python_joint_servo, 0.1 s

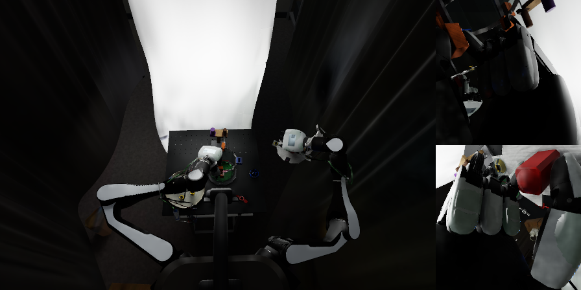R joints 34 -37 77 -154 78 27, 451 -340 216, -1 0 -100, -49 -87 1, 27, tips 40 97 68, 43 48 76, 23 76 1, 39 72 -12, 53 71 -25. L joints 3 -65 32 70 60 -29, 374 -1 181, -8 -67 -74, 99 -15 3, 13, tips 34 -91 73, 36 -56 80, 15 -76 10, 31 -76 -4, 44 -76 -15. Camera -127 35 1157, 54 -3 -84, -4 -100 1
right.servo_j([0.595, -0.652, 1.350, -2.685, 1.363, 0.464])
right.gripper.move(0.027)
right.move_thumb(0.040, 0.097, 0.068)
right.move_index(0.043, 0.048, 0.076)
right.move_middle(0.023, 0.076, 0.001)
right.move_ring(0.039, 0.072, -0.012)
right.move_little(0.053, 0.071, -0.025)
left.servo_j([0.047, -1.133, 0.555, 1.216, 1.050, -0.509])
left.gripper.move(0.013)
left.move_thumb(0.034, -0.091, 0.073)
left.move_index(0.036, -0.056, 0.080)
left.move_middle(0.015, -0.076, 0.010)
left.move_ring(0.031, -0.076, -0.004)
left.move_little(0.044, -0.076, -0.015)

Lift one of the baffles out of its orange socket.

right.gripper.move(0.000)
left.servo_j([0.079, -1.132, 0.564, 1.228, 1.024, -0.521])
left.gripper.move(0.000)
